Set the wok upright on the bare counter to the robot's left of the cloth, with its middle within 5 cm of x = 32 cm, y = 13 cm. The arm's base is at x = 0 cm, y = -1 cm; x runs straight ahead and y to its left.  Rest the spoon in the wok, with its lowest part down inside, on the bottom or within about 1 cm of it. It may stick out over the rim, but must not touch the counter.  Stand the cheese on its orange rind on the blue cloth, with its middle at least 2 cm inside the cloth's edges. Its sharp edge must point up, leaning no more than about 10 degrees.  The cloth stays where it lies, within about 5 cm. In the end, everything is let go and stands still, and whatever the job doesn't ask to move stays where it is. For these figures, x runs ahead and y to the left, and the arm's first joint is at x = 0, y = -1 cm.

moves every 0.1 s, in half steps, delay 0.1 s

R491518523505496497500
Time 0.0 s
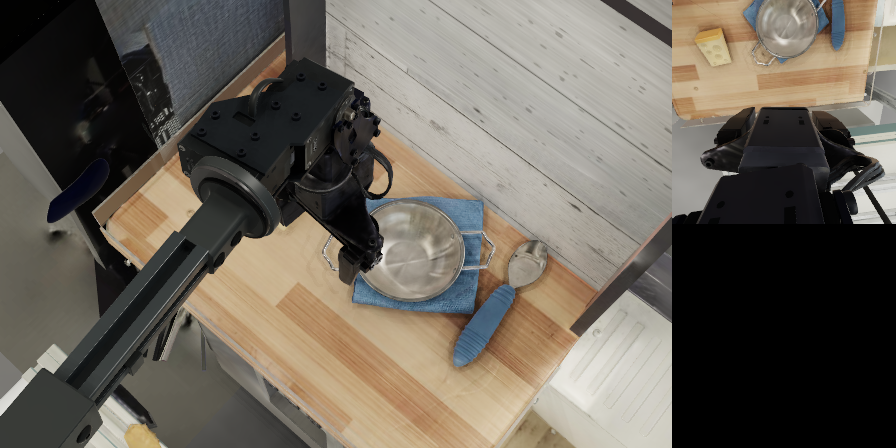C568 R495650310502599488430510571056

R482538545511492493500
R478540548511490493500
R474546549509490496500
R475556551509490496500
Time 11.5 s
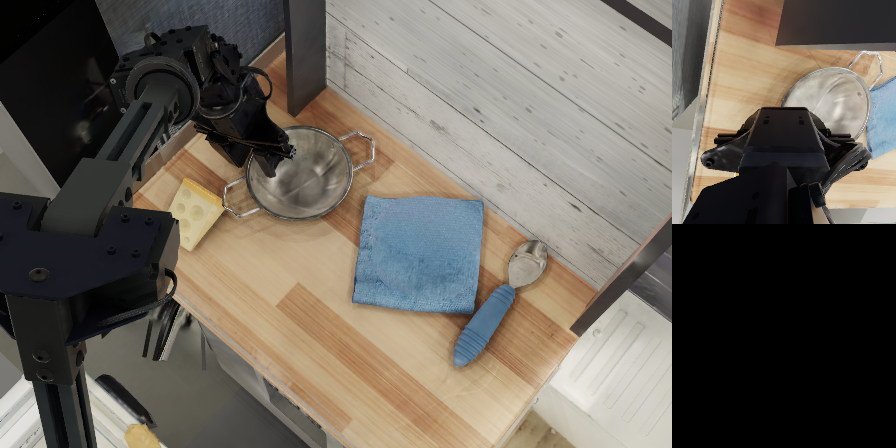C568 R480689344525596491412527540029

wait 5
R494472501
R491442504
R484436504506502501500
R481438508517506504500
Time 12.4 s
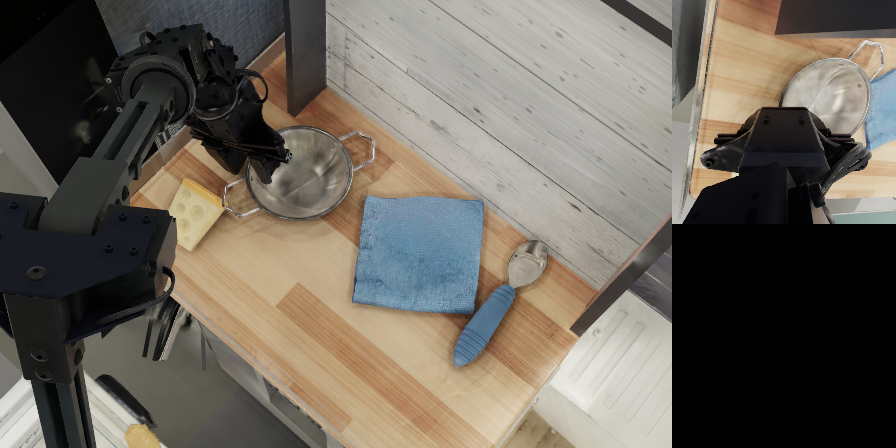C568 R479688342526596486413529539029

R466444487528508506515
R456454467533512509515
R463464474524506507508
R469472480520506506511
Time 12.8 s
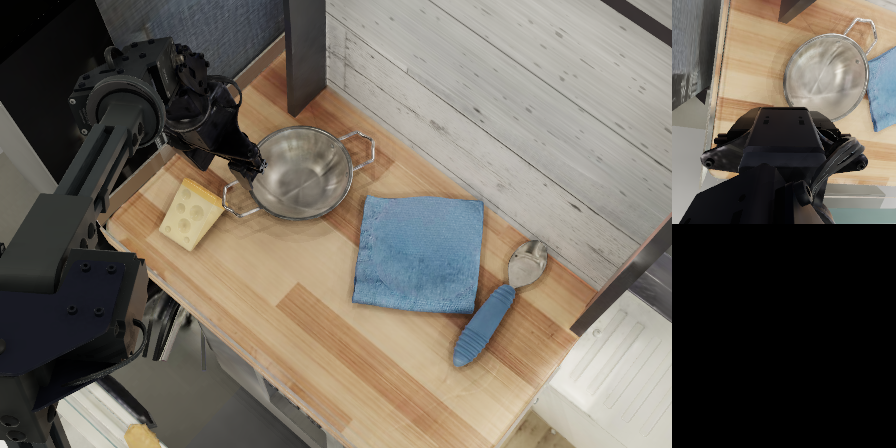C568 R473681338523597499414521547044

R470480478520508506511
R470482476520506506507
R473480482518504506500
R481480490513502505500
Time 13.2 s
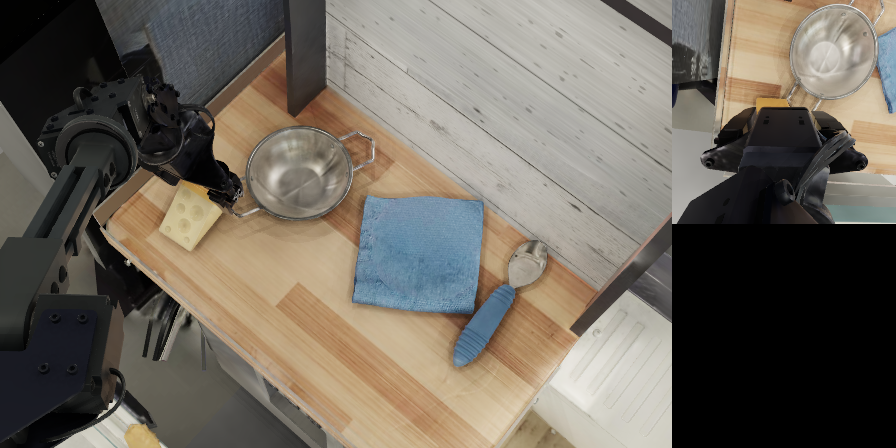C568 R469681334521598505416516551054

R485484495513504505500
R485488495515506505500
R486488493515506505500
R487486495517504504500
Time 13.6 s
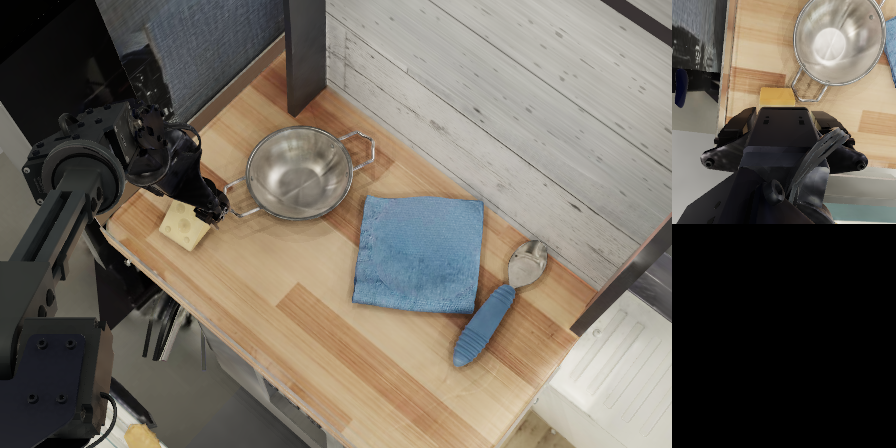C568 R466682332520598510417511554054

R488486494517506504500
R488488494515506505500
R492486500513502503500
R495482503509500502500
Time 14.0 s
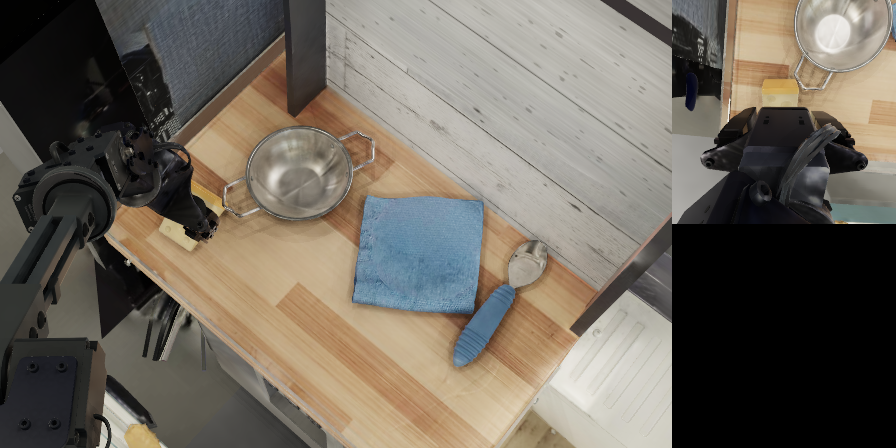C568 R464683330517597516418505558054

R497482505507502503500
R499482504507502503500
R499482504506502501500
R499482504506500501500
R500486502
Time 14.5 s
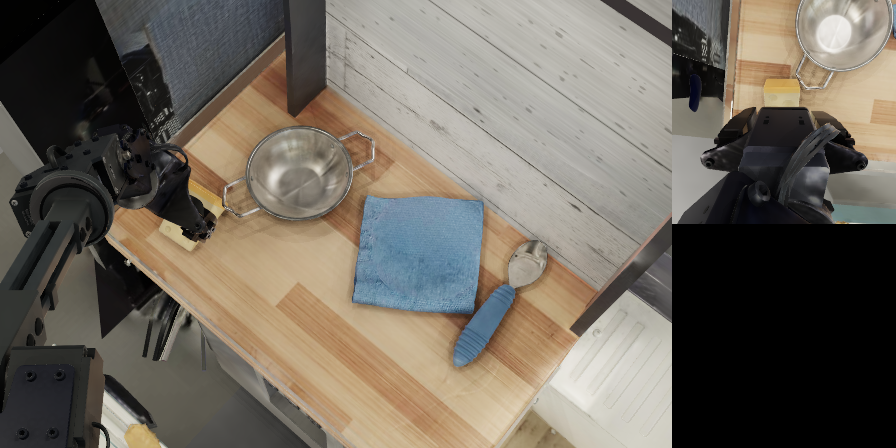C568 R464682330517597518419504558054

R498492502
hold
hold
hold
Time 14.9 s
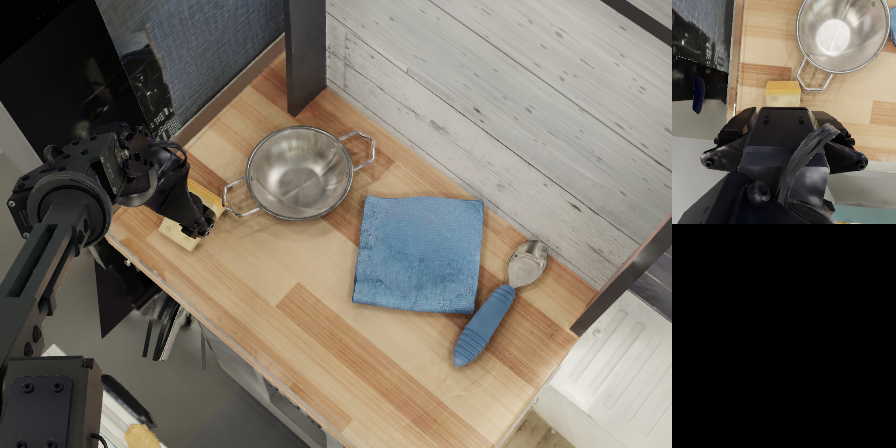C568 R464681330517597519419503558054

R502526502
R505552505
R506546499
R508548492491502498500
R509550494494500499500
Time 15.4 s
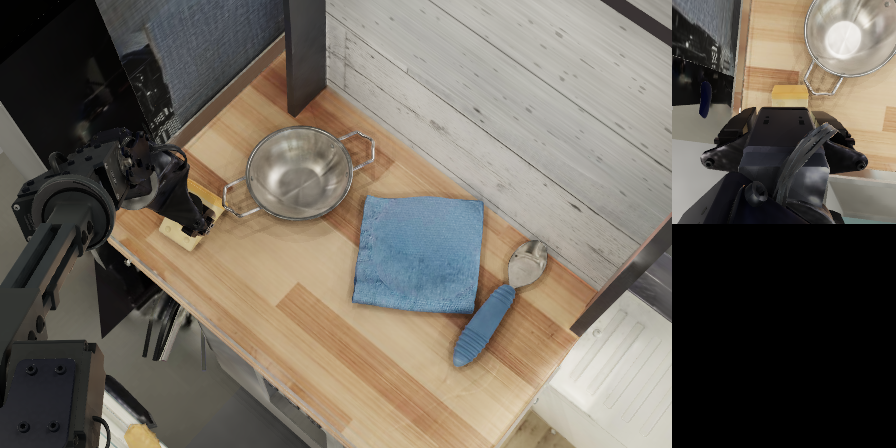C568 R463684333516596525419499558054

R509548494492500500500
R510540490491500498500
R508530492493500497460
R506522492493500497460
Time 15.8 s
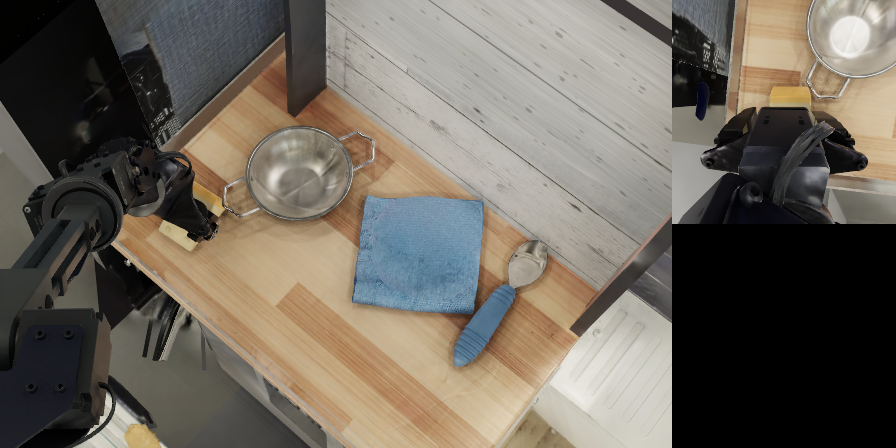C568 R463688333516596525418499558048

R506520490492500500460
R506520490492500500466
R506520492494502499467
R506518492494502499467
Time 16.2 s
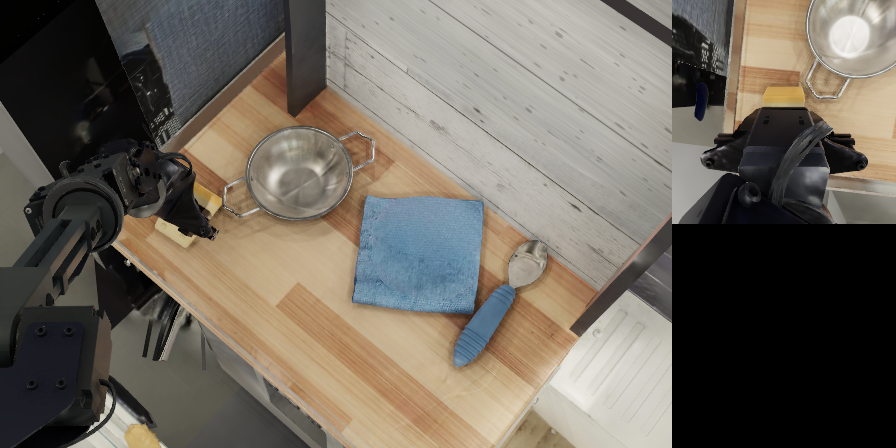C568 R464688333516596525418499558034

R505518493494500499490
R505504493
R503492493
R503474497
R503456497
R502464500
R501474504
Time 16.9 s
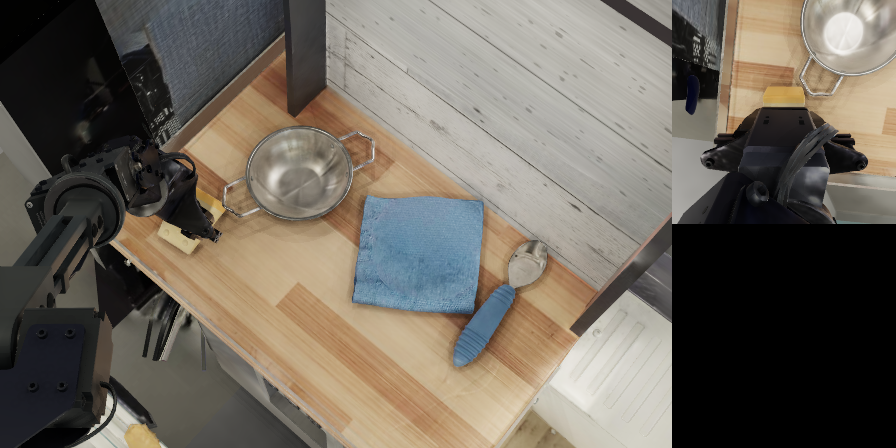C568 R465688331517597518418504557033

R498476509508502500490
R497476507506502501490
R497476507506500501490
R497482507506500501490
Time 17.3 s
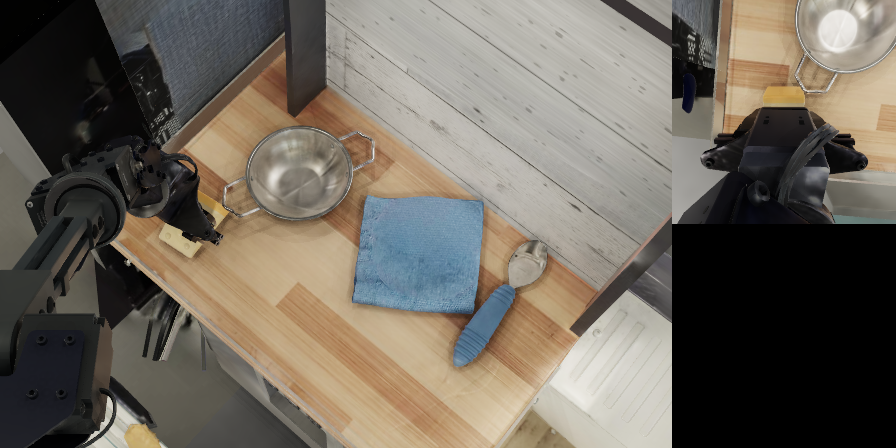C568 R465687330517597518418504557033

R497490505
R497494503
R498496502
hold
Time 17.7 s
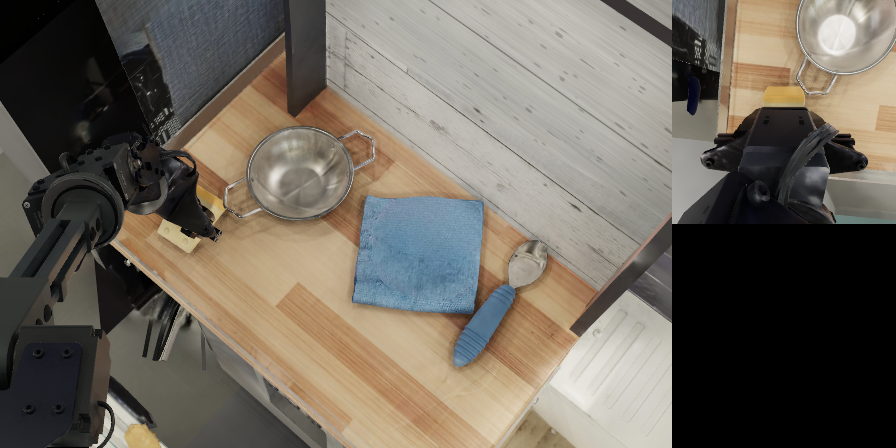C568 R465686331517597519418503558033

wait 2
R498476500501504504490
R500454500502506508490
R503458503504512516490
R507474505504520526490
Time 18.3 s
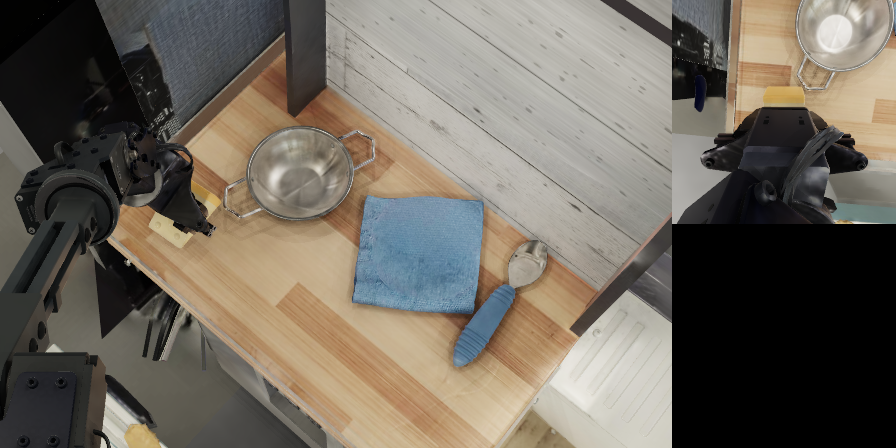C568 R464681330513597519420499560033

R516486500500524529490
R524488499498526529490
R529488500500526529490
R533490499500528529490
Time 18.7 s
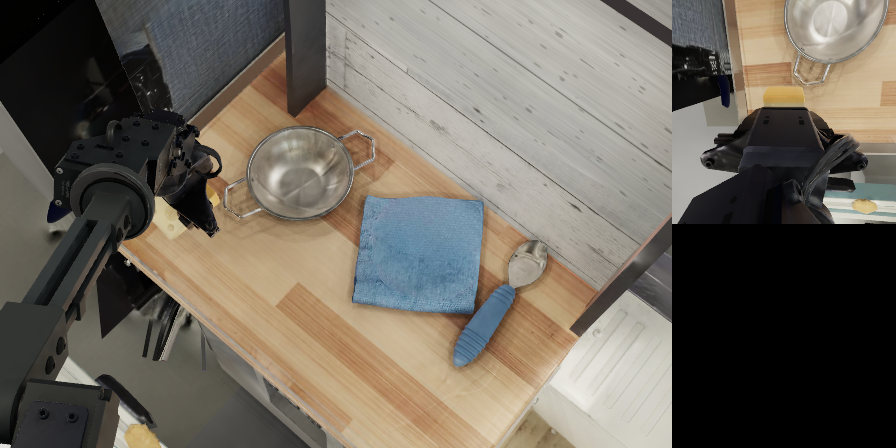C568 R466677331493598518434482573033

R536490498500526529490
R540490497498526529490
R543492498498528529490
R543496498498528529490
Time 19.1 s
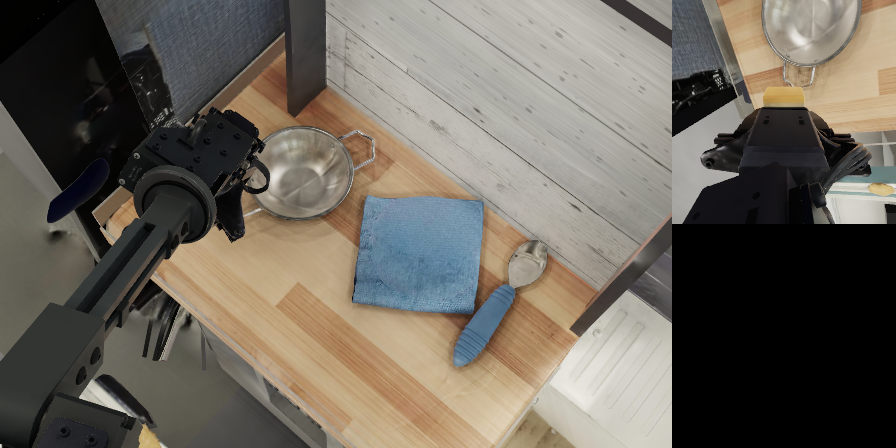C568 R471673331475594522453469583033

R546502496497528531490
R548504495497526531490
R550512495495526532490
R552516492493526532490
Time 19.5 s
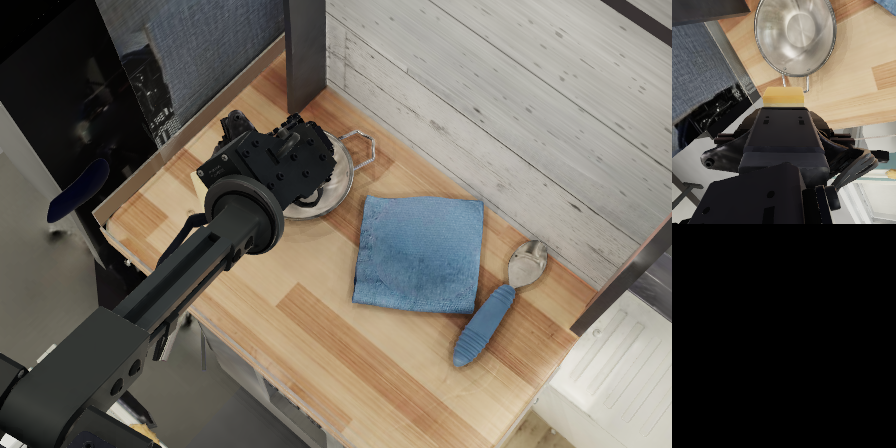C568 R478669331462588529473460587033

R552518492493526534490
R552518492493526534490
R550520493493526534490
R550522495493528534490
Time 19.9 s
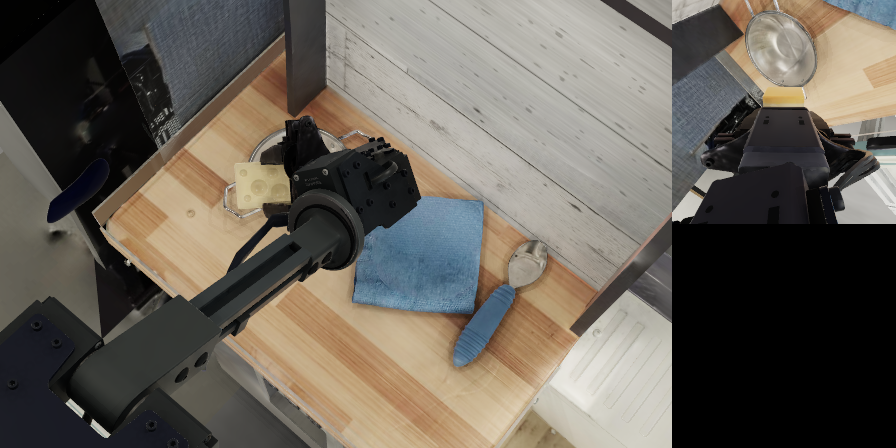C568 R486668331449578535496457590033

R550524493494528536490
R550524493494526536490
R548526493492526537490
R546526494492528537490
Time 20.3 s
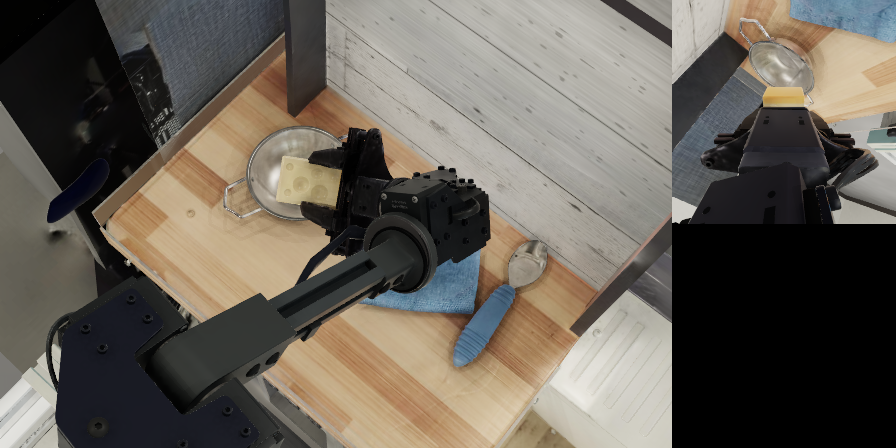C568 R496669331439565545523459589033

R541528493494526536490
R541530493494526536490
R539532493494526538490
R535534492494526538490
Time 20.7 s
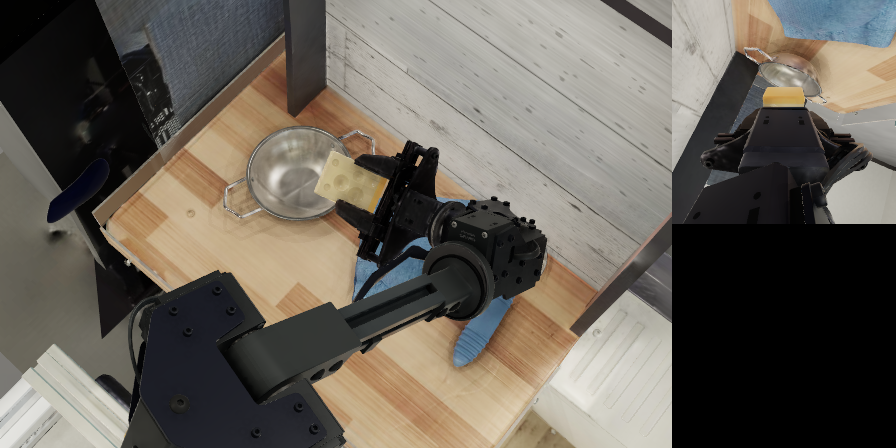C568 R503669331435552555543466584033

R531534493494526538490
R529536493494526536490
R525538494496526536490
R521540493496526538490
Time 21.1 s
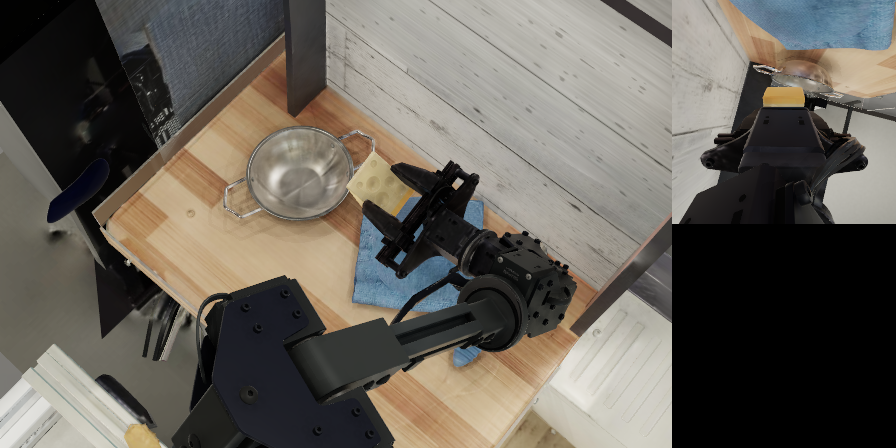C568 R510672331436536567565480573033

R515542493495524540490
R508544492495524540490
R503544493494516528490
R498544492494508518490
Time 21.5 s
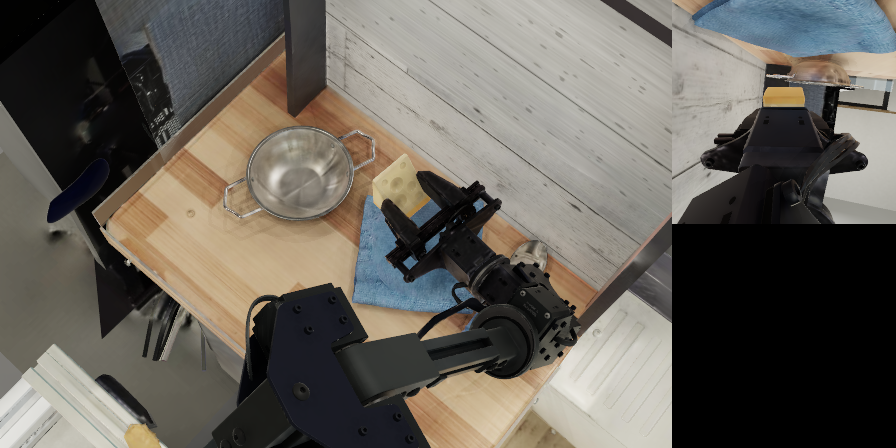C568 R513675331440525576577491564033

R496540493495506515490
R496538493495506513490
R494540493494504512490
R494540493496502509490
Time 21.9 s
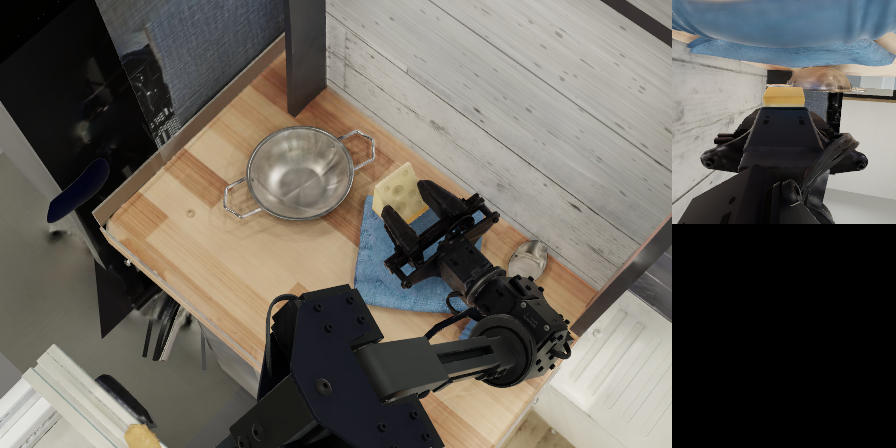C568 R513679331441522578579497561033

R496536493495502507490
R496528493495502507523
R497524495495502505523
R497524495495502505520
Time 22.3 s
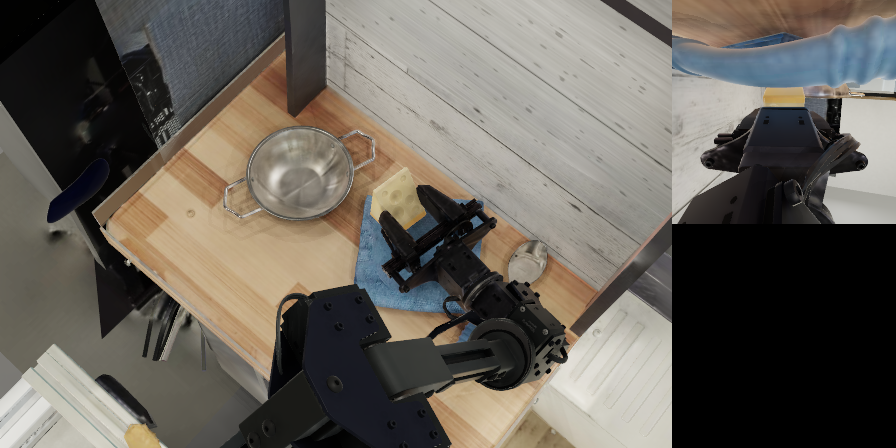C568 R513680331441521578579497561052

R496524493495500507500
R497522495497500507500
R497518495
R499510496
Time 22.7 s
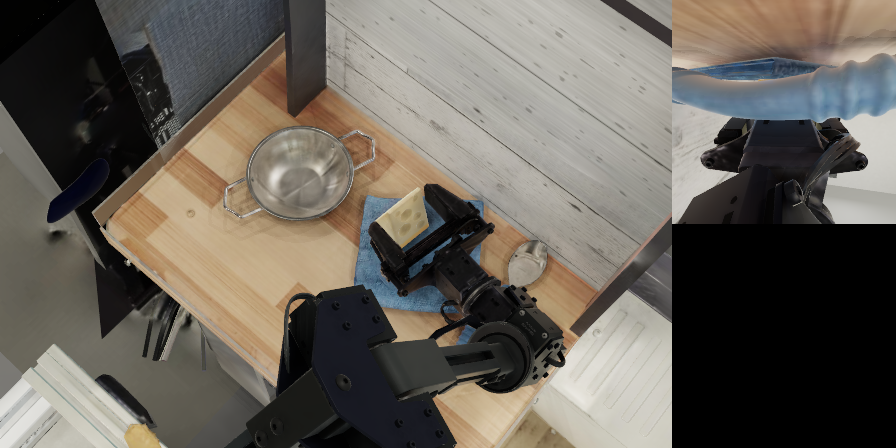C568 R513682330441521578579500561055

R500504498
hold
hold
hold
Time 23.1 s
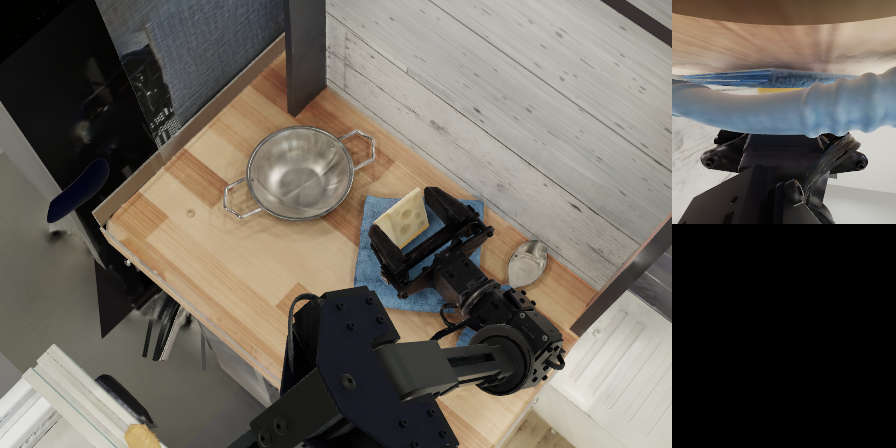C568 R513683330441521578580500561055

hold
R503464493
R508428488
R509424486500498490500
R511422487500494475500
R506446490499488467500
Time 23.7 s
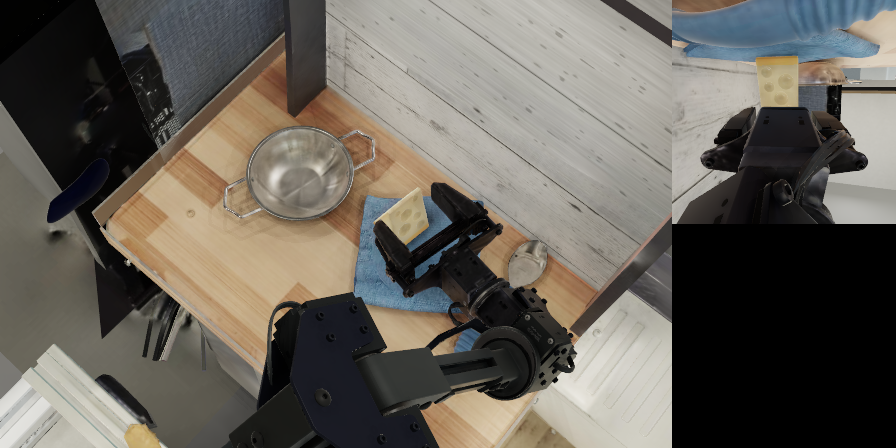C568 R514675328441523577579500561055

R503466493499484461500
R501476494496484458500
R499478496496482454500
R499478496496480454500
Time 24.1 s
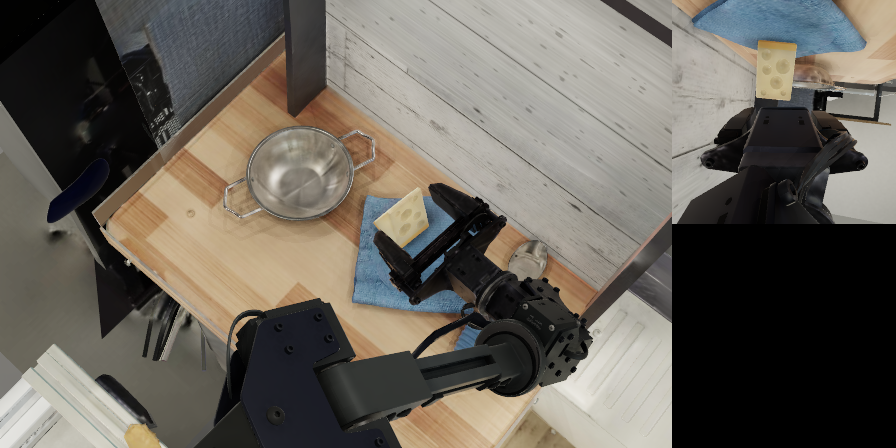C568 R513673325439536571573489568055

R500480498494480456500
R498480498493478459500
R497482497493476459500
R501484494493474459500
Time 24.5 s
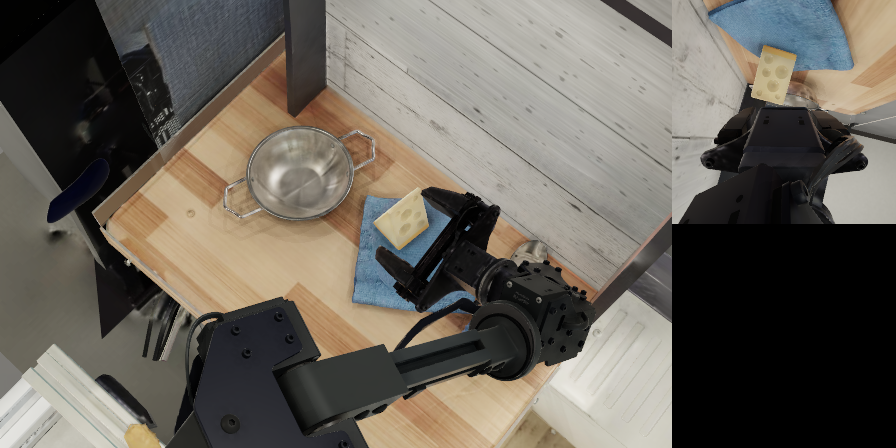C568 R513674323441555560558477578055

R503486493493474459500
R505488493491474461495
R505488493491472461495
R508490492492470463494
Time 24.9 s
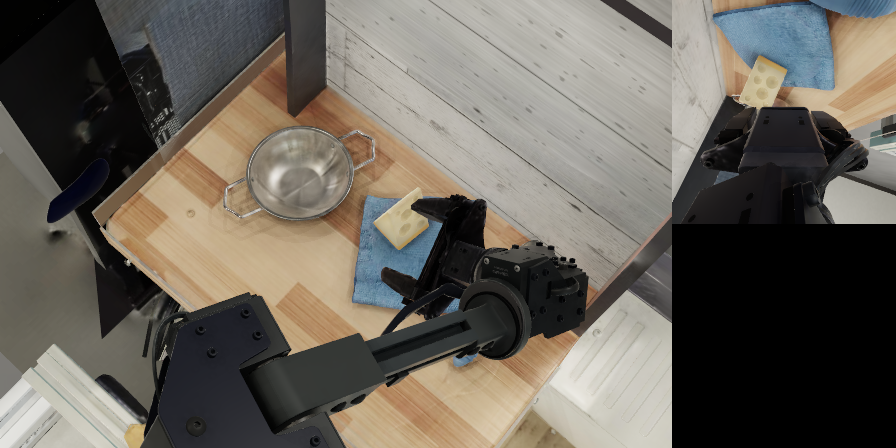C568 R513675320446572544538474589053

R510490491490470465500
R514492491490470467500
R516490490490468467500
R520490487490466467500
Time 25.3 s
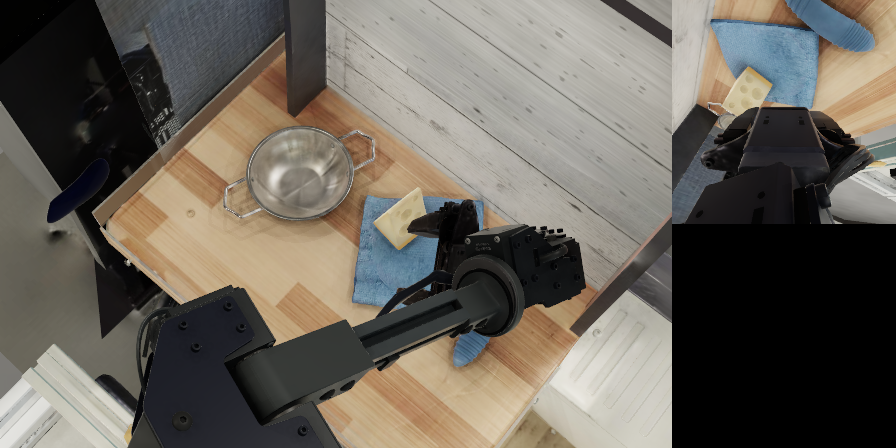C568 R515678316454585525511478597048

R520490489491466469500
R524492490492466473494
R526494490492464475494
R526498488491462477494
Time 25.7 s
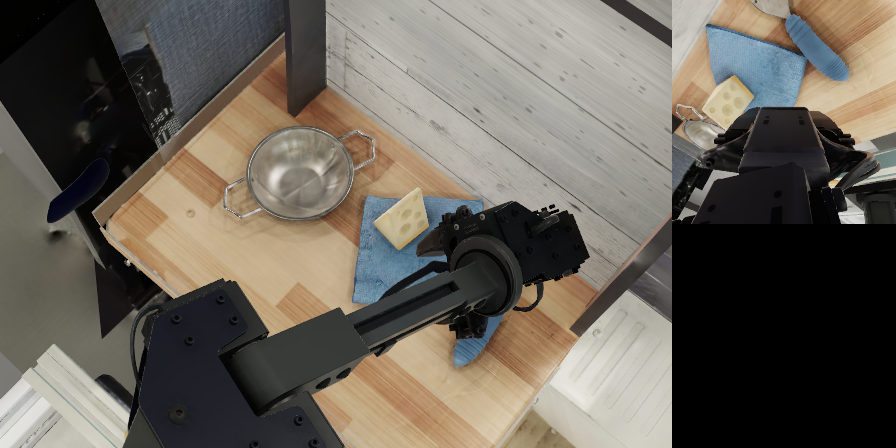C568 R519679312465593508484485598043

R526502488489462480500
R526504490492462481500
R523510491493462485500
R516508496496476491500
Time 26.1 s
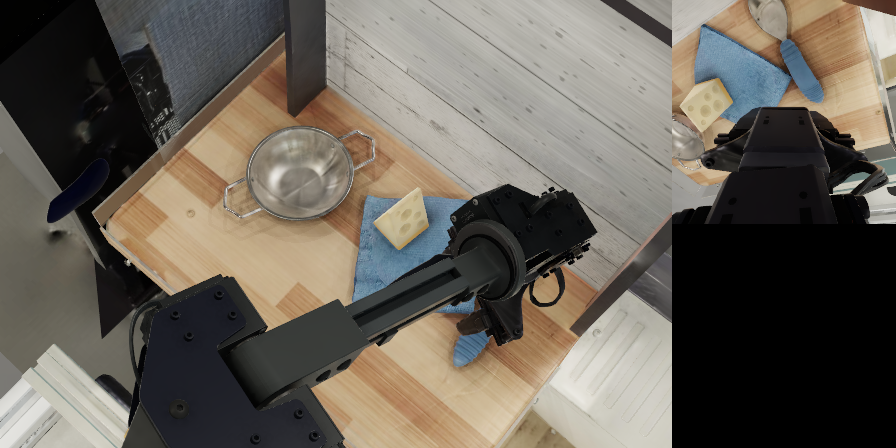C568 R523679309474597497461493592041

R514506499496478493500
R518506498496472491500
R516506498496474491500
R512506499496472491500
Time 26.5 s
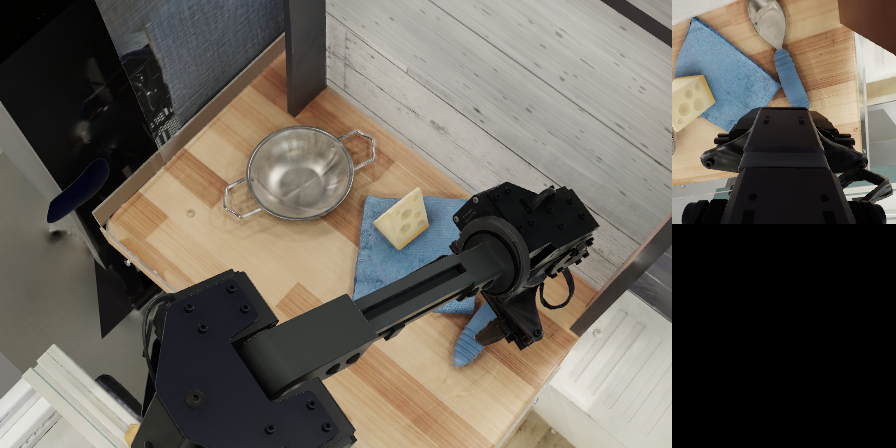C568 R525682307480597489444498583041

R513504501498468492500
R511504502499474494500
R511506502499470494500
R511506502500462492500
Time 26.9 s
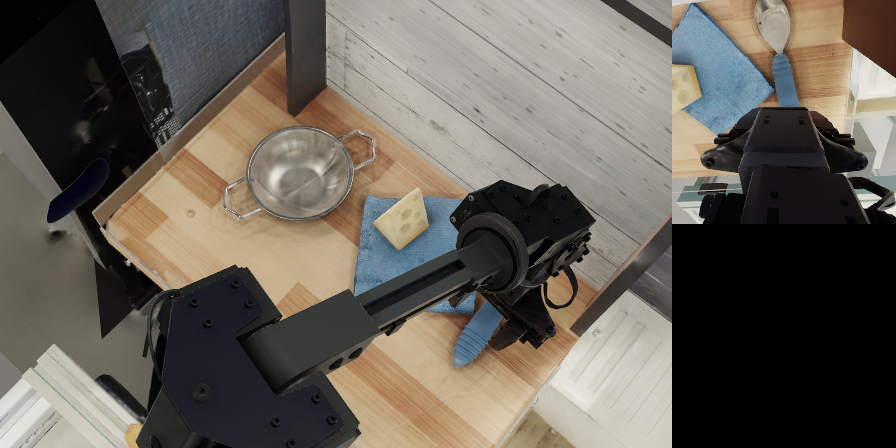C568 R527683306484598485431500572041

R505504505501474494500
R501500506499492496500
R501498506
R501498504
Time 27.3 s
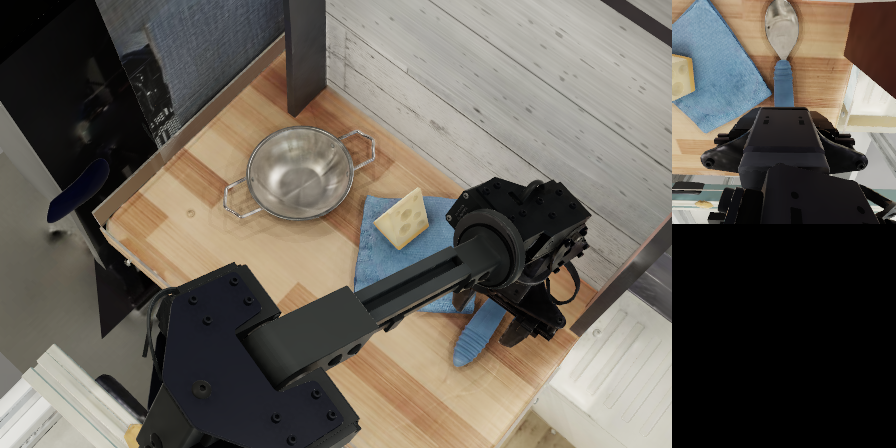C568 R528683306489598484422501563041

R501500504500496498495
R501498504
hold
hold
hold
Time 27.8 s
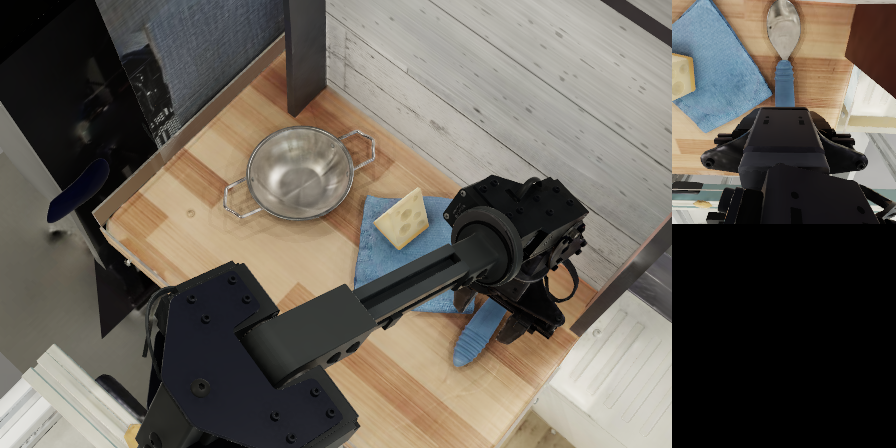C568 R528683306490598484421502562036

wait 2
R502518500
R502536500
R501538496
R498532492
R497522495
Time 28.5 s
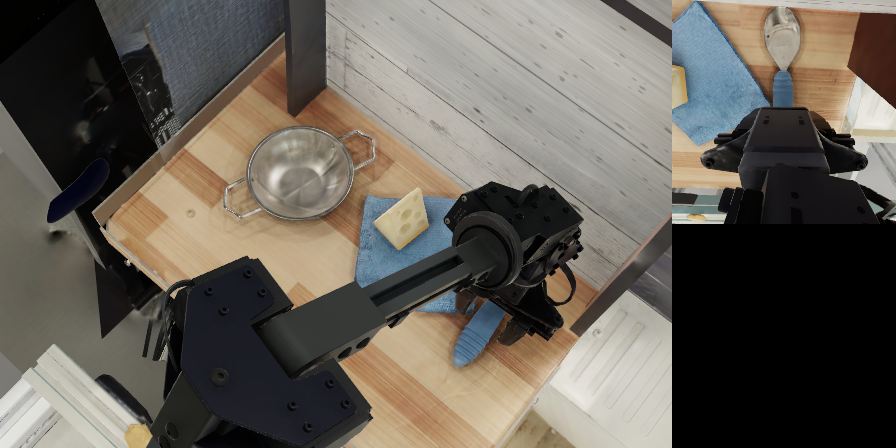C568 R529688307491598485421502561036

R499516494
R499510494498502502464
R499508494498502502464
R499504496498502500478
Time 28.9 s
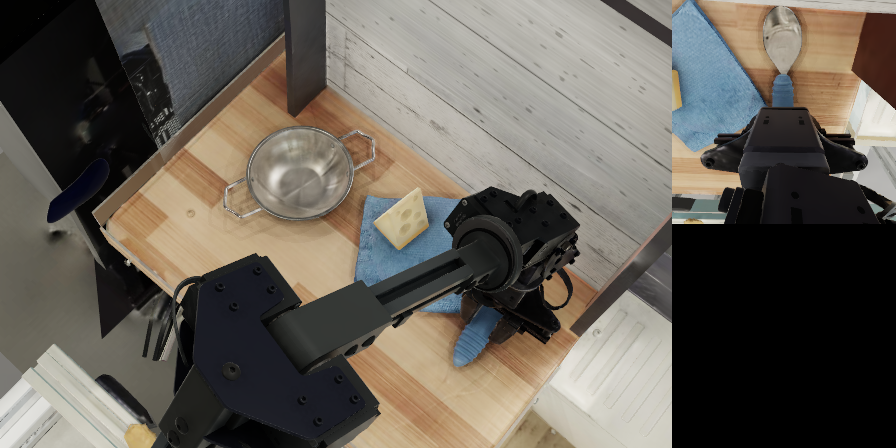C568 R529690307491598484421502561021

R497502497500502500480
R499502496500500500480
R499504496500502500480
R499490496
R499474496
R498452498
R500432500
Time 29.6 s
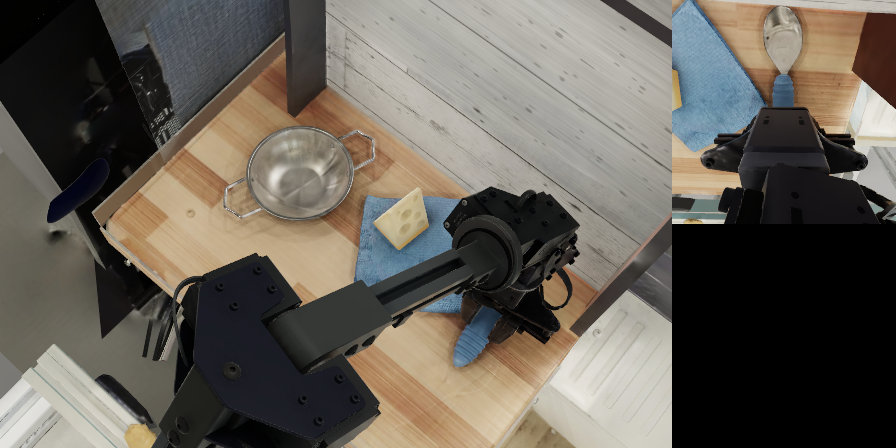C568 R528690306490598484421502561021

R504442501
R507460505505500495490
R505474505
R505474503
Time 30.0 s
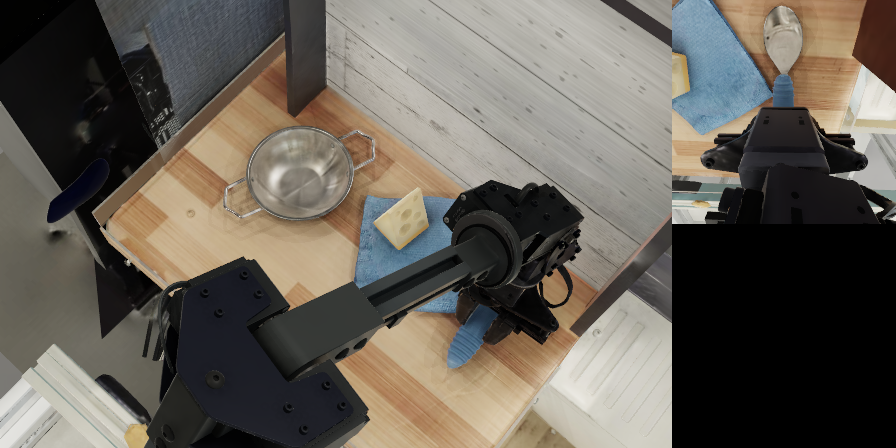C568 R527686305487597482421501561021

R505474503
R505474503
R505482505
R503490503
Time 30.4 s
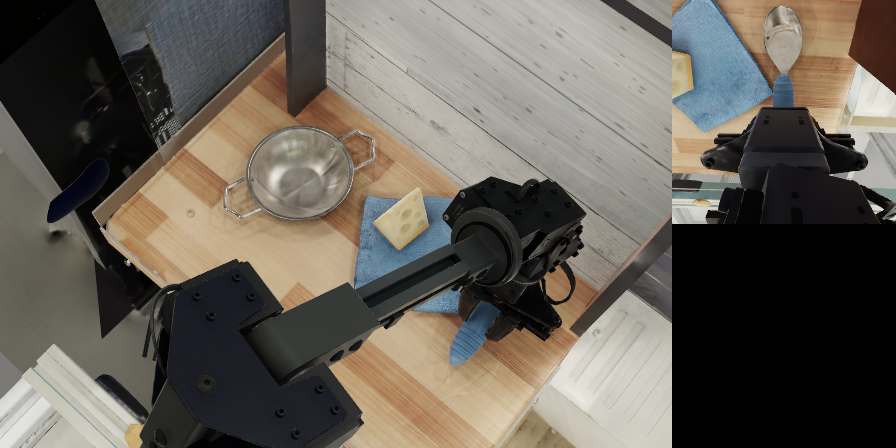C568 R527684306489598483421502561021

R502496502
hold
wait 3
R486486503503514495490
R475474506506528488490
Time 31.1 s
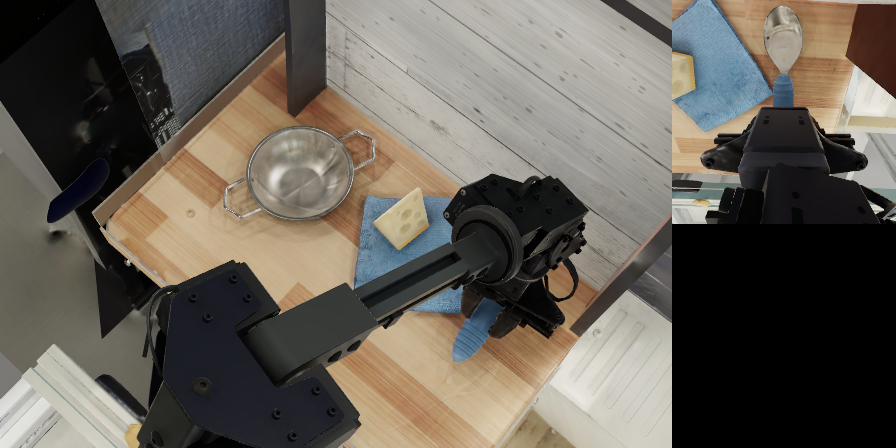C568 R528683306490598483422502562021

R455470517507532486490
R439474528508530488490
R447484527506518492490
R448488532507516494490
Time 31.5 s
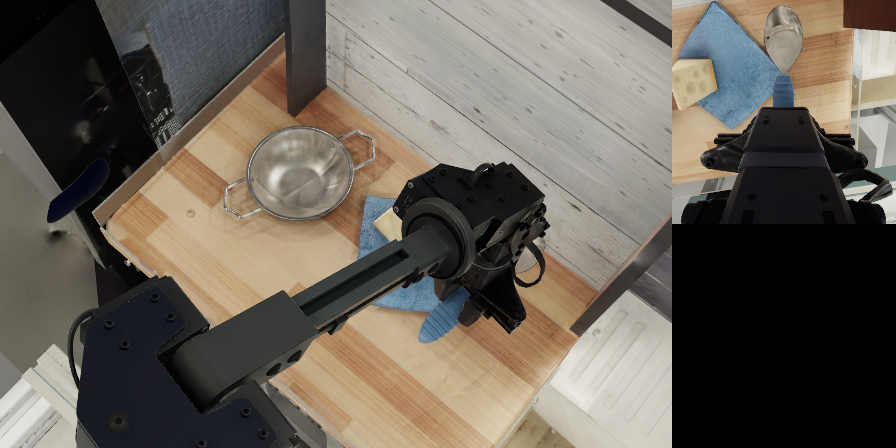C568 R520676309496599488437507578021

R441490538506522492490
R438488543506520492490
R439490549506518492490
R438494553506520492490
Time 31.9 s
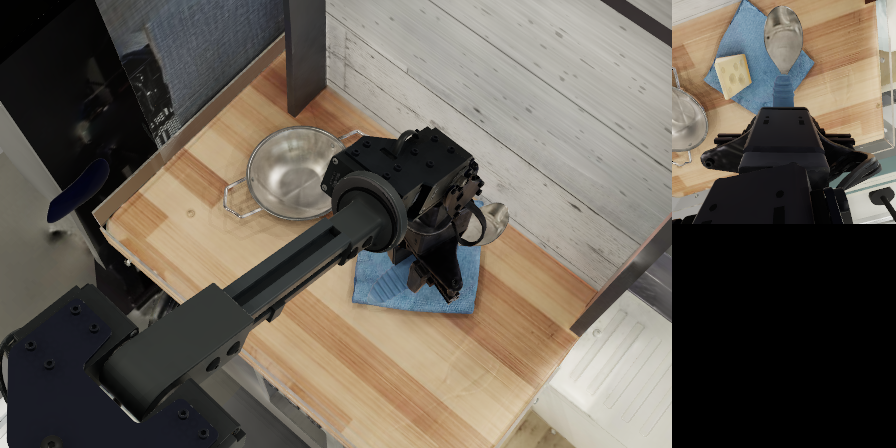C568 R512674315500600491451508587021

R440494553506518492490
R443498556505518493490
R446500562506520492490
R455504555504516491490
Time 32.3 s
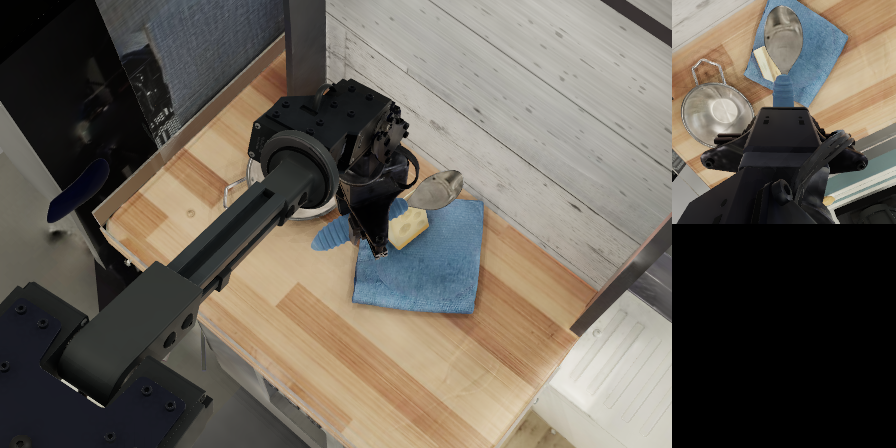C568 R501672325503600495468506594021

R464510559504520489490
R466520565504528489490
R471536554504526491490
R479550535500524492490
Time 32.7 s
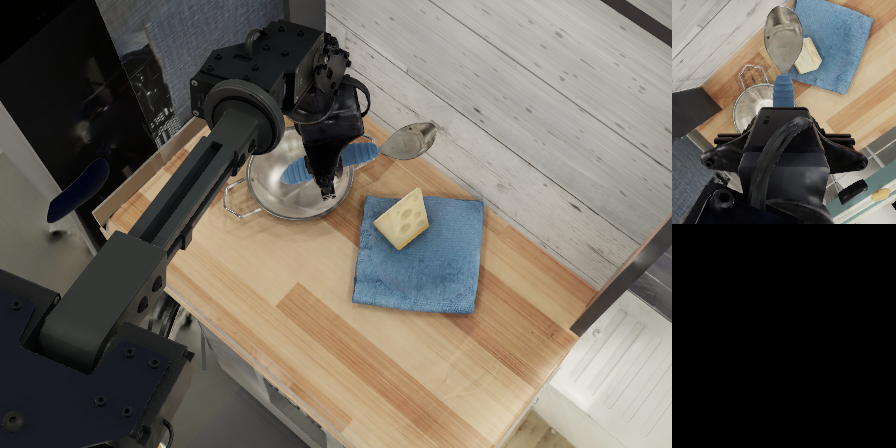C568 R496669336512599501487501599021

R489562515497514495490
R493566506
R495564497492500502490
R494556493492502502490
